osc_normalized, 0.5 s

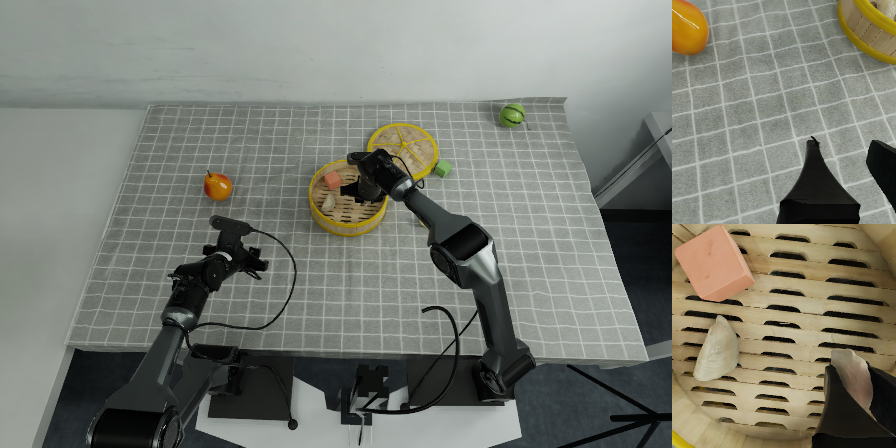R 429 -24 70, 22 2 -98, 6 -100 -1, 20. L 245 258 133, 59 -16 -79, -26 -97 0, 38. Camera -114 32 942, 47 2 -88, 3 -100 -1

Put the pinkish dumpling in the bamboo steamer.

[0.019, 0.005, -0.087, 0.004, -0.012, 0.001, 0.83, 0.000, 0.000, 0.000, 0.000, 0.000, 0.000, 0.23]
